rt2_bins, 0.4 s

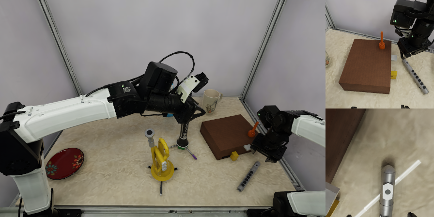R 209 -405 87, 13 -9 -99, -70 -71 -3, 49. L 223 -109 332, 32 -85 -42, -94 -35 0, 35. Camera -170 7 659, 77 0 -64, 0 -100 0

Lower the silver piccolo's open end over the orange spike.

0 121 130 125 140 147 122 121 128 128 128 128 128 128 158
